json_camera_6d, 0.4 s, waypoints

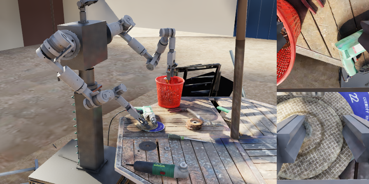R 64 233 2049, 66 64 40, 22 34 -91, 42. L 242 -105 2218, -2 95 32, -36 29 -89, 74. Camera 948, 0 -94 -34
{"right": {"position": [0.064, 0.233, 2.049], "rotation": [0.722, -0.687, -0.080, 0.222, 0.340, -0.914], "gripper": 0.042}, "left": {"position": [0.242, -0.105, 2.218], "rotation": [0.932, 0.131, -0.338, -0.362, 0.288, -0.887], "gripper": 0.074}}

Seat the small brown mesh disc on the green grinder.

{"right": {"position": [0.056, 0.235, 2.044], "rotation": [0.720, -0.689, -0.081, 0.222, 0.340, -0.914], "gripper": 0.040}, "left": {"position": [0.242, -0.105, 2.218], "rotation": [0.932, 0.130, -0.339, -0.362, 0.289, -0.886], "gripper": 0.074}}
